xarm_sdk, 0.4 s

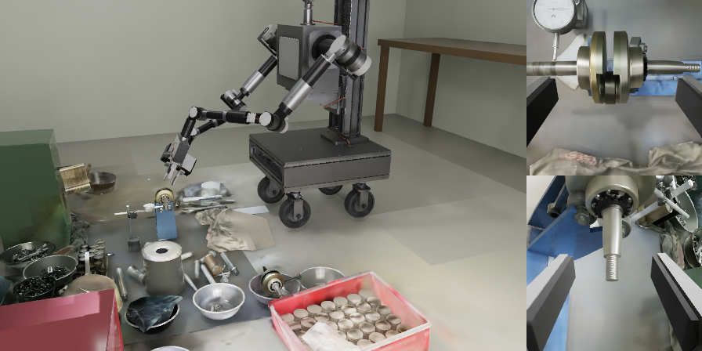R 722 -60 239, 52 61 -60, 79 -7 61, 40. L 731 42 310, 42 -3 -91, -9 -100 0, 61. Base. Camera 988 2010 1007, -31 -89 -34, -94 33 0
right.set_servo_cartesian([722.1, -60.0, 238.6, 134.2, -31.1, 112.8])
right.set_gripper_position(410)
left.set_servo_cartesian([730.8, 41.6, 310.2, -179.8, -25.0, -5.1])
left.set_gripper_position(629)
base.move(0.0, 0.0, 0.0)

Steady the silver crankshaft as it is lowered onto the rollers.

right.set_servo_cartesian([706.3, -75.6, 251.4, 134.2, -30.8, 113.0])
right.set_gripper_position(416)
left.set_servo_cartesian([718.5, 42.4, 337.8, -179.9, -25.2, -5.1])
left.set_gripper_position(625)
